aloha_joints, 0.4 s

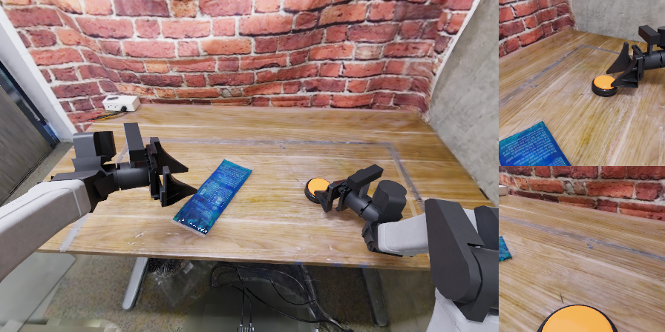R joints -9 120 51 56 -39 -8, 502 -229 43, 85 50 -17, 50 -86 0, 74. L joints 8 95 66 -8 65 33, 412 157 178, 45 -86 -25, -88 -47 2, 74. Camera 51 -4 616, 69 2 -73, 3 -100 0
[0.133, 1.651, 1.152, -0.144, 1.136, 0.580, 1.00, -0.160, 2.092, 0.895, 0.974, -0.680, -0.147, 1.00]

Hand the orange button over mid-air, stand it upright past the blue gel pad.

[0.133, 1.651, 1.152, -0.144, 1.136, 0.580, 1.00, -0.164, 1.997, 0.915, 0.792, -0.675, -0.180, 0.99]
